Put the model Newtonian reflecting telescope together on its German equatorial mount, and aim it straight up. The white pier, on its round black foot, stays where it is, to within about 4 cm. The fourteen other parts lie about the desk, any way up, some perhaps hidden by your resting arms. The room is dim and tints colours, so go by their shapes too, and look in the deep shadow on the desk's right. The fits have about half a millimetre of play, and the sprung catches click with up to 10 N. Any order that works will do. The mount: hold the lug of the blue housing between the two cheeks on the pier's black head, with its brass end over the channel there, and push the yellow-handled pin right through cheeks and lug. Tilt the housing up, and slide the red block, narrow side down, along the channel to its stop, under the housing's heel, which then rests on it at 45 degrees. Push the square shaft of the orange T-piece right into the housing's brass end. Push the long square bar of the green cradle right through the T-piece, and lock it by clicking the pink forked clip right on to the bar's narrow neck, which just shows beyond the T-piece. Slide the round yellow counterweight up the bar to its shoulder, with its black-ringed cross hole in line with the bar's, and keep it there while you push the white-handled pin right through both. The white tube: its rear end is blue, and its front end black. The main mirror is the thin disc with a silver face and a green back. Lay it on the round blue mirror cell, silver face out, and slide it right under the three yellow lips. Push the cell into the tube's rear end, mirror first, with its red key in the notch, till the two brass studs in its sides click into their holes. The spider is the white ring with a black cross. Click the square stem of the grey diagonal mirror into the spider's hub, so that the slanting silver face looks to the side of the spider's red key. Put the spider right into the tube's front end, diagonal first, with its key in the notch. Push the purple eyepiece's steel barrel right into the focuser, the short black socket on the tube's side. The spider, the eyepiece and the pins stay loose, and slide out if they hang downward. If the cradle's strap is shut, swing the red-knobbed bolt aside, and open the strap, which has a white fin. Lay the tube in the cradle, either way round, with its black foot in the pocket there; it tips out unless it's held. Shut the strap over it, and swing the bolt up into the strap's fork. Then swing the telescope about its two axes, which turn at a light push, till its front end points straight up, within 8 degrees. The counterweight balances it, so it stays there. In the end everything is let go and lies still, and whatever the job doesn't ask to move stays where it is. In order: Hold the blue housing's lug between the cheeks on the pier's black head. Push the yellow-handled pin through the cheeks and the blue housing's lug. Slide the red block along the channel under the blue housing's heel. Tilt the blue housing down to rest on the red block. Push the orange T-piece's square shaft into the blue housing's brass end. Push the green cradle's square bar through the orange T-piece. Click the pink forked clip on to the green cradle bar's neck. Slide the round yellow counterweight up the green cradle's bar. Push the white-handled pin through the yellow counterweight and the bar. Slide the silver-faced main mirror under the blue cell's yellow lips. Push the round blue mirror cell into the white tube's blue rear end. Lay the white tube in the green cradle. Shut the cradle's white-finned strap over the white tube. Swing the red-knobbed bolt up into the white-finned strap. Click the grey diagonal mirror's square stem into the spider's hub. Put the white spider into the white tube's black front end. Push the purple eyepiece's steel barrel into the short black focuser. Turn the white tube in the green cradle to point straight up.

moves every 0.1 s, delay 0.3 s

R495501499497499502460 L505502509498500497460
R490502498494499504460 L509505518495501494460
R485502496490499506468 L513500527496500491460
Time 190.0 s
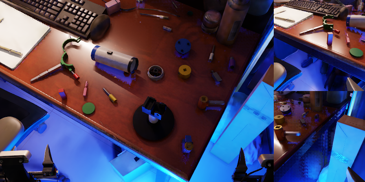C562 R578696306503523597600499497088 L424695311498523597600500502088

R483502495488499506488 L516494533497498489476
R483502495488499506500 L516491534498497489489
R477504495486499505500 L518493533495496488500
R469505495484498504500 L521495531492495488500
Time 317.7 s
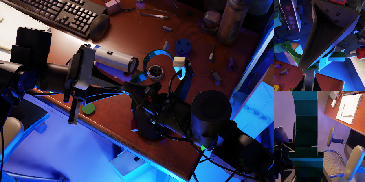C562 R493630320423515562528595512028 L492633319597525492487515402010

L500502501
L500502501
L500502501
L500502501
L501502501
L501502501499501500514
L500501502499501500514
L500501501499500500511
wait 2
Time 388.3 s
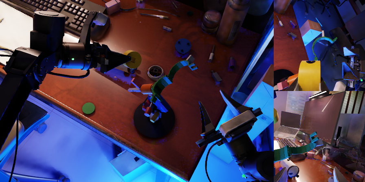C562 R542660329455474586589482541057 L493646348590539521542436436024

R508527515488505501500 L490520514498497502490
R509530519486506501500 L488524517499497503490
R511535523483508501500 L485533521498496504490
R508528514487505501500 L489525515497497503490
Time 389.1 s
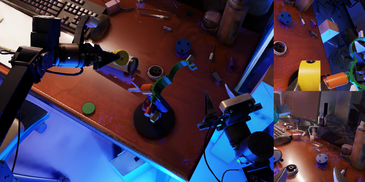C562 R550673343471493595596494528057 L485663361586544526550437440024

R506528513487505501500 L493526505493499505490
R506529519485507501500 L495530502490501505490
R507532521483508502500 L494540500487501506490
R507536523481510502500 L497541492484502508490
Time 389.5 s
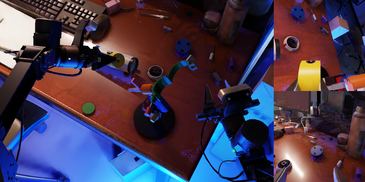C562 R552679350479503598598499522057 L481673366583549526554438444024

R507538526480511502500 L501536486483503508490
R506532517484508501500 L502524486487503505490
R506533516484509501500 L505524482485504505490
R505534523483511501500 L507525479483506506490
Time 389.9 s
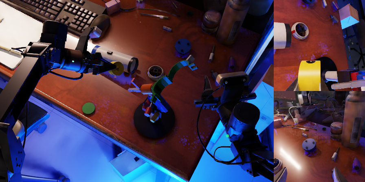C562 R555686361490518598599506509057 L480686366579559516559435453024

R505531517485509500500 L505522480485505506490
R506533516484509499500 L506516479487504505490
R506534521484511499500 L508509481488503504490
R506532516485510499500 L507506484490503503490
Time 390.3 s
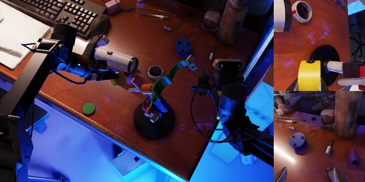C562 R556692370501531595600508497057 L482694360575566501561432459024

R507533515485510498500 L505504487492501502490
R507532519485511498500 L504500489494500501490
R507533516486511498500 L503498491495500501490
R507531511487509497500 L501498492496500501490
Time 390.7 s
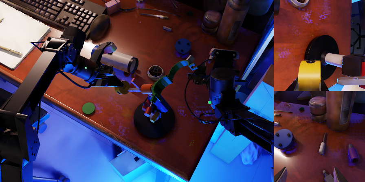C562 R558698379512542590598507484057 L485696356573568494561431461024

R506527508489507497500 L500498493496499501490
R506523505491506498500 L499499494496499501490
R506521502492505498500 L499499494496499501490
R505519501492504498500 L499499494496500501490
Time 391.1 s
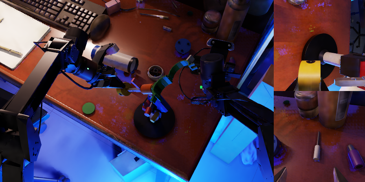C562 R560705388522551583596504472057 L486696356573568494561431462024

R505516498493503498500 L499499494496500500490
R505516497494502499500 L499500494496500500490
R506516498495501499500 L500501493496500500490
R506517499495501499500 L500501493496500500490
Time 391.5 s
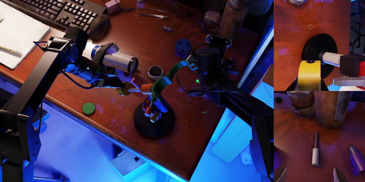C562 R560707391526554580595502468057 L486695356573569494562431462024

R506517500495501499500 L500501493496500500490
R504516499495500499500 L500500494496500500490
R504514496495500499500 L500500494496500500490
R503512495496500499500 L500500494496500500490
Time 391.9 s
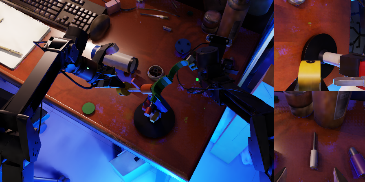C562 R561709392527554580594502467057 L486695356573569494562431462024

R503512495496500499500 L500500494496500500490
R503512495496500499500 L500500494496500500490
R503512494495500499500 L500500495497500500490
R503512494495500499500 L500500496
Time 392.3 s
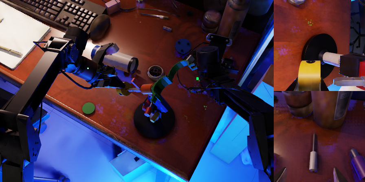C562 R561709393527554580594502467057 L486695356572569493562431462024

R503513494495500499500 L500500498
R503513494495500499500
R503512494495500499500 L500500498
R503512494495500499500 L500500498
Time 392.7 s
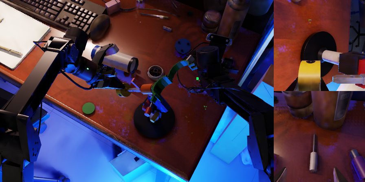C562 R562709393527554580594502467057 L486695355572569492562431463024

R503513494495500499500 L500500498
R503512494495500499500 L500500498
R503512494495500499500 L501500498
R502513494495500499500 L501500498
R503512494495500499500
R503512494495500499500
R502513494495500499500
R503513494495500499500
R503512494495500499500
R503512494495500499500
R503512494495500499500
R503512494495500499500 L501497499
R503512494495500499500 L502496498
R502510495496500499500 L503495497
R501507496 L504494497500501499490
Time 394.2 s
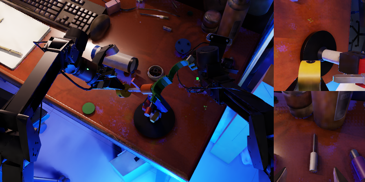C562 R562710393527555579594502467057 L486695354572569492562430464024

R500504497 L503495498
R500504498 L503495499
R500503498 L502496500
R500503498 L501497501
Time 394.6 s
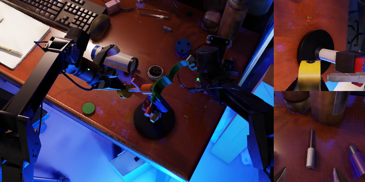C562 R562712392527556578594500467057 L487694353573568491562430464024

R500503498 L500498501
R500503498 L500498501
R500503498 L500498501
R500503499 L500498501
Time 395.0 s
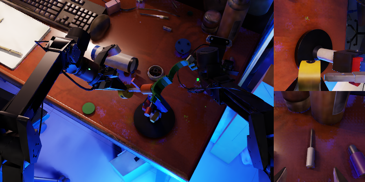C562 R562712392527557578594500467057 L487694353573568490561430464024

L500498501
L500498501
L500498501
hold
hold
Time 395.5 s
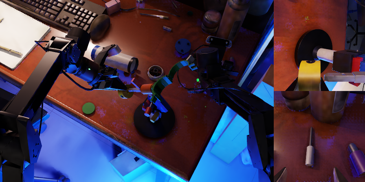C562 R562713392527557578594500467057 L487694353573568491561430464024

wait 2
L500499500
L501498500
L502498499
L502498498
L502498498
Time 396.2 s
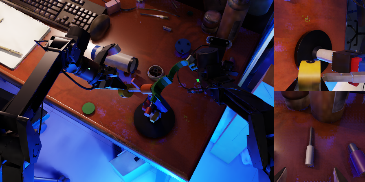C562 R562713392527557577594500467057 L487693353573568491561430464024

L502498498
L503498498
L503498498
L503498498
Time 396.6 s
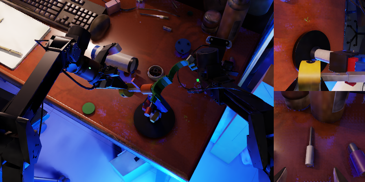C562 R562713392527557577594500467057 L488692353573568491561430464024

L502498498
hold
hold
hold
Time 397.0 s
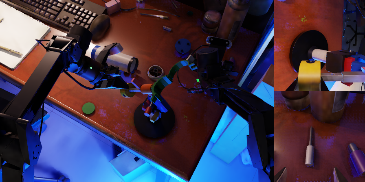C562 R562713392527557577594500467057 L489691352573568491561429464024

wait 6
L501499500
L503497499
L504496498
L505494497
L505493498
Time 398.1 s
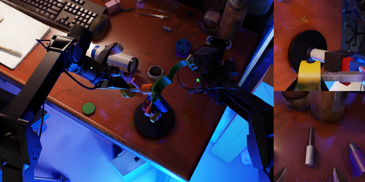C562 R562713392527557577594500467057 L490690352573568491561429464024

L505494498
L505494498
L505494497500499500490
L505494497
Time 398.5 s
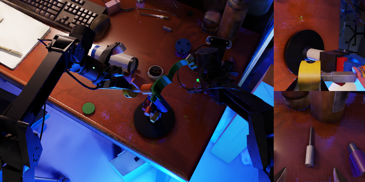C562 R562713392527557577594500467057 L491688351573568491561429464024

L504495499
L504497499
L503496499
L503497500
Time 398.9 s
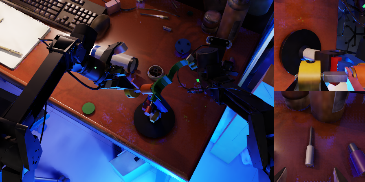C562 R562713392527557577594500467057 L493687350573568491562429465024

L502498500
L502498500
L502498500
L502498500
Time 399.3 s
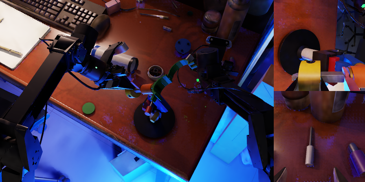C562 R562713392527557577594500467057 L493686349573568491562429465024

L502498501
L502498501
L501499500
L500500500
hold
L501499500
L502499499499501500490
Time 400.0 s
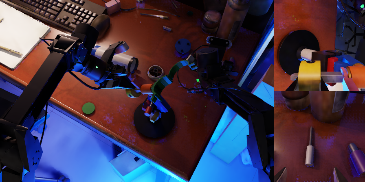C562 R562713392527557577594500467057 L494686349573568491562430465024

L502498499
L503498498
L503500499
L503500499
L503500499
